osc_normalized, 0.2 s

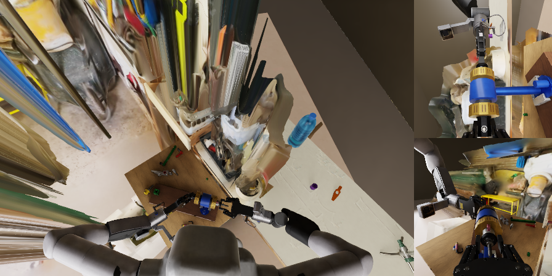R 288 -55 99, 21 98 -1, 98 -21 -1, 31. L 318 87 99, 58 -81 -1, -1 1 -100, 24. Camera 37 12 1202, 47 2 -88, 5 -100 1

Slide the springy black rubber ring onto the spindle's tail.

[0.006, 0.014, 0.000, 0.000, 0.000, 0.000, 1.00, 0.000, 0.000, 0.000, 0.000, 0.000, 0.000, 1.00]
